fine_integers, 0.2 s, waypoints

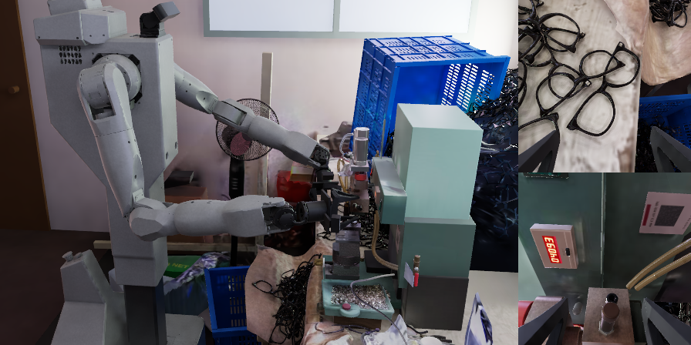R 750 -326 310, 95 31 1, 1 0 -100, 59. L 684 209 81, 12 -71 -69, -99 -17 0, 75. Camera 642 -1749 927, -11 93 -34, 99 11 0
74999,-32576,31027,-13384,9634,-9778,5946,68386,20894,8050,19081,-16138,8223,7531

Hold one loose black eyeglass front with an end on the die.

75004,-32576,31041,-13372,9632,-9777,5991,69553,21520,7397,18351,-16562,8037,7624
